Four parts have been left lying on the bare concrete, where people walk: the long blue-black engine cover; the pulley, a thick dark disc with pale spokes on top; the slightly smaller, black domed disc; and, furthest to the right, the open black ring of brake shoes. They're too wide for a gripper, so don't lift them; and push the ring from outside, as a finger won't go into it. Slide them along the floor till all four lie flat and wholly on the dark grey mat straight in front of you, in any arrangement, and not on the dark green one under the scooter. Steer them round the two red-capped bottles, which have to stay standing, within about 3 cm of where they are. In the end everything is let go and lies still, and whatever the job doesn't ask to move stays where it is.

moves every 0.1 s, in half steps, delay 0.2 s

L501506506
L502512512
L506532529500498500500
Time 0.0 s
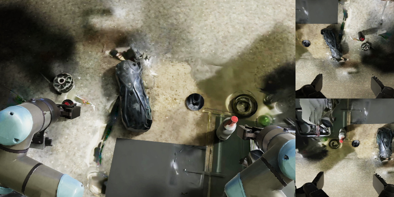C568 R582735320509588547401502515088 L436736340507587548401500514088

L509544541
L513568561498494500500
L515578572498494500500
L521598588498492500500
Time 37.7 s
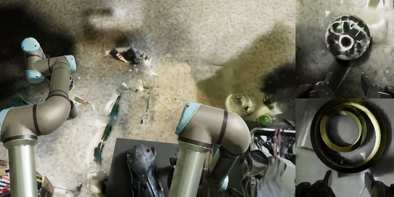C568 R545929332500600496400500493062 L365911451496600504472503404056

R500464508502500500525 L501530496498496500500
R498450511500500500513 L503542493498492500500
R500422508 L503560495498494500500
R500408508500500498500 L504568497
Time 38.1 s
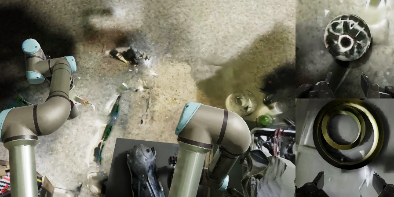C568 R545925333500600497400500493087 L365914450496600504474503403056

R501392514501500496500 L502566502
R503386524503500493500 L502558500
R513384532 L502542500
R522388536500502500500 L504534499
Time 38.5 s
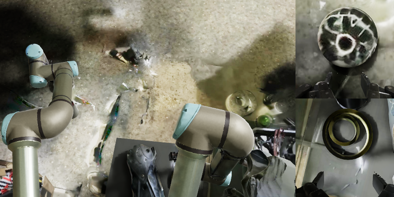C568 R545908335502600497400502493087 L365926450496600503476502403056

R536392537499504504500 L508520498
R547394537499504506500 L514512497
R556396535503504505500 L516504497
R558398535504506501500 L516498499
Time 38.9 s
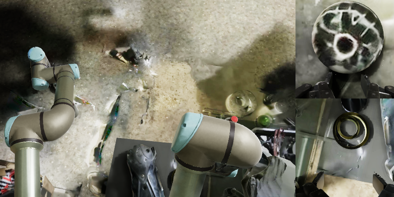C568 R549888342502600497400501494087 L366931449496600503476502403056

R562400532504506499500 L517492503
R564402531502506500500 L516494501
R568402531502506502500 L519492502
R567402529502506502500 L518492500
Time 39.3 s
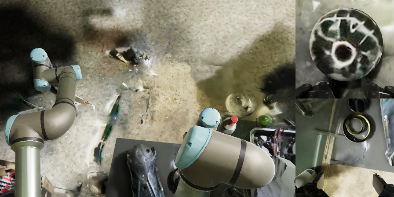C568 R560869348500600498400500497087 L369932448496600503476502403056

R563406528502506500500 L526492499500502498500
R561412526502506500500 L530494498500504498500
R550428522 L538494498498506498500
R543440518 L544494495498506500500
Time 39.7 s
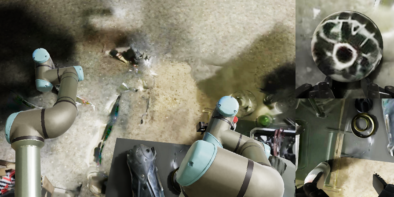C568 R572852353500600499400500501087 L372931448496600502476501403056

R527462511500502500500 L552492493500506500500
R518474508 L555492490500506500500
R509488504 L565494488500508498500
R505494503 L569494487500508498500
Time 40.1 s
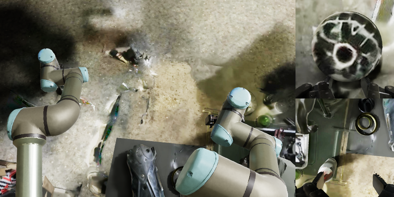C568 R578842356500600499400500503087 L380931446497600501472500404056

L578496483500510498500
L582494483500510498500
L590496479500510498500
L593496476500510498500
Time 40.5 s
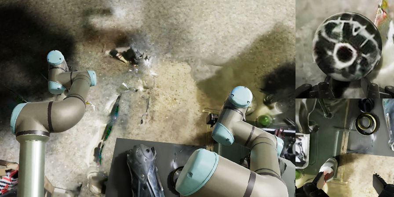C568 R579841356500600499400500503087 L392931443498600501467500406056

L595496474500510500500
L595494474500510500500
L594494472500508500500
L594496470500508498500
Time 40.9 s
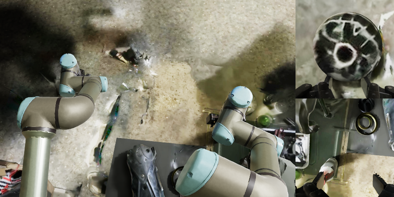C568 R579841356500600500400500503087 L408931438498600500461500408056

L593496468500508498500
L593496466502508498500
L593496464502508500500
L592498462500508500500
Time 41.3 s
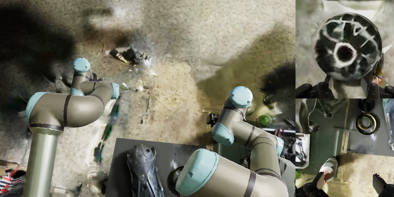C568 R579841356500600500400500503087 L425930432499600500457500410056

L590496463500508500500
L592496460500508498500
L590496461500510498500
L592496460500510498500
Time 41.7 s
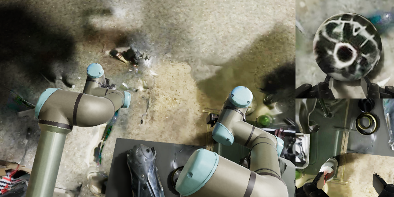C568 R579841356500600500400500503087 L441930424499600500452500412056

L589496459500510500500
L589496457502510500500
L587496455502512500500
L589494455500512498500
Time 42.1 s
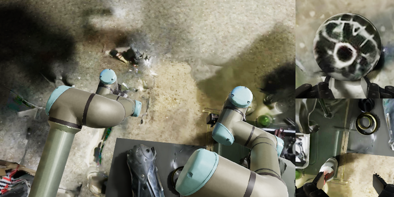C568 R579841356500600500400500503087 L457930417499600500447500415056

L589494455500512498500
L588496453500512498500
L586496451502514500500
L586496451500516500500
